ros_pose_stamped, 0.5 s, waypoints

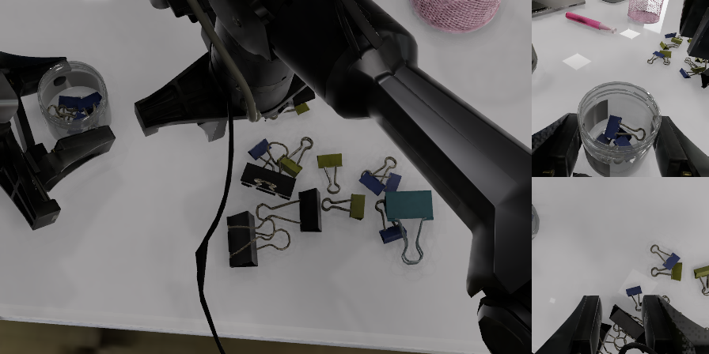R 343 -2 64, 4 6 -100, 46 -89 -3, 29. L 353 126 28, 50 -76 -41, -83 -56 2, 50. Camera 10 1 853, 34 -3 -94, 5 -100 5
right_pose: {position: {x: 0.3427, y: -0.0023, z: 0.0643}, orientation: {x: -0.971, y: -0.235, z: -0.028, w: 0.023}}
right_gripper: {position: 0.0292}
left_pose: {position: {x: 0.3528, y: 0.1262, z: 0.0278}, orientation: {x: 0.744, y: -0.388, z: 0.476, w: 0.264}}
left_gripper: {position: 0.0498}

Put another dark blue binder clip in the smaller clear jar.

right_pose: {position: {x: 0.3395, y: -0.0182, z: 0.0398}, orientation: {x: -0.970, y: -0.242, z: 0.003, w: -0.003}}
right_gripper: {position: 0.0301}
left_gripper: {position: 0.0437}
